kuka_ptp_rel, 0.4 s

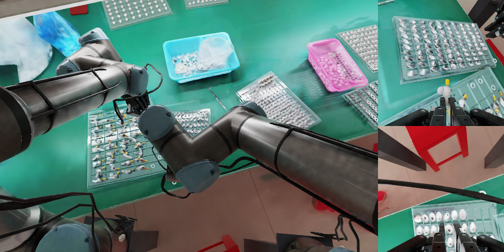R joints 132 -81 120 -121 -99 43, 261 53 63, 0 -20 -98, 1 98 -20, 15. L joints 78 -74 116 -113 -119 -93, 423 220 61, -37 -42 -83, -93 15 34, 7. Camera 69 16 765, 42 7 -90, 8 -100 -4

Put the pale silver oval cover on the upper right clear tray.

R: PTP_REL {A1 0.17, A2 0.69, A3 -0.21, A4 -0.50, A5 0.09, A6 0.16}
R: GRIP(14.8)
L: PTP_REL {A1 0.00, A2 0.09, A3 -0.07, A4 0.08, A5 0.02, A6 -0.11}
L: GRIP(0.0)
